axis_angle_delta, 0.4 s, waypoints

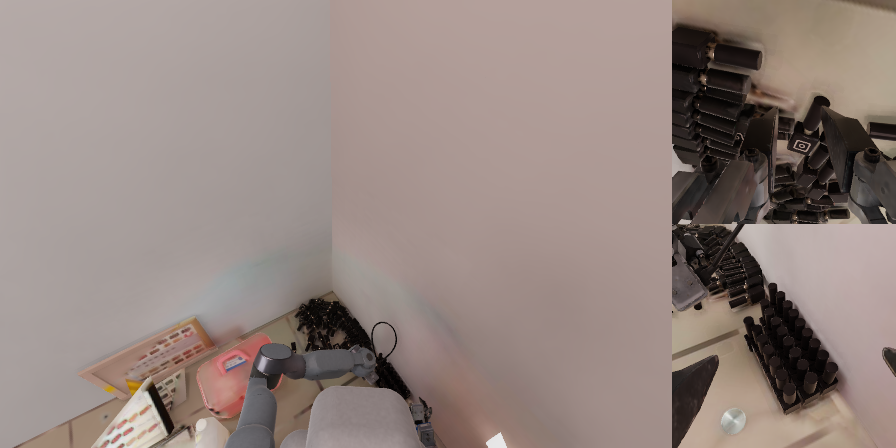R 297 -213 227, 80 11 -59, 15 -99 1, 101. L 484 -19 79, 37 10 -93, -66 73 -18, 27. Camera -50 33 1539, 68 3 -73, 4 -100 0

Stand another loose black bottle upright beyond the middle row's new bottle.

left position: 0.8 2.6 -2.6; rotation: 0.75 -0.17 -0.64 21.8; gripper: 2.8
